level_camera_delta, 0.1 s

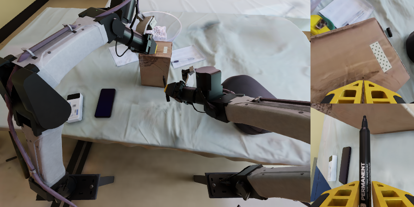R 54 438 307, -72 48 51, 61 79 11, 11. L -7 347 453, 65 66 38, 72 -37 -59, 0. Camera 566, 0 87 48, 100 0 0

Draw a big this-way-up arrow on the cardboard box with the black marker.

R499505478499501500489 L499503501502499501500
